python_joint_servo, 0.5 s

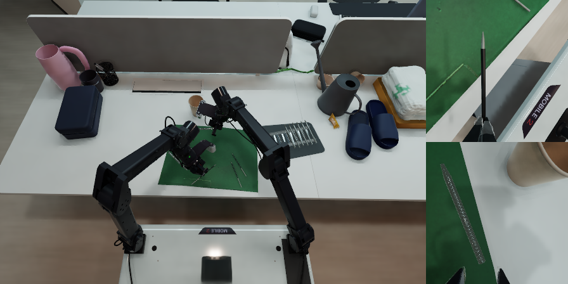R joints 31 142 140 -58 -4 -43, 507 8 83, 34 32 -88, 92 -32 24, 27. L joints -33 100 80 -65 28 12, 241 55 110, -23 -44 -87, -65 -59 48, 2. Camera -102 11 958, 49 0 -87, 0 -100 0
right.servo_j([0.544, 2.479, 2.441, -1.020, -0.078, -0.743])
right.gripper.move(0.027)
left.servo_j([-0.570, 1.742, 1.399, -1.135, 0.495, 0.207])
left.gripper.move(0.002)

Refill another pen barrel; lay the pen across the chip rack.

right.servo_j([0.521, 2.500, 2.447, -0.944, -0.254, -0.964])
left.servo_j([-0.572, 1.737, 1.400, -1.137, 0.507, 0.212])
left.gripper.move(0.000)
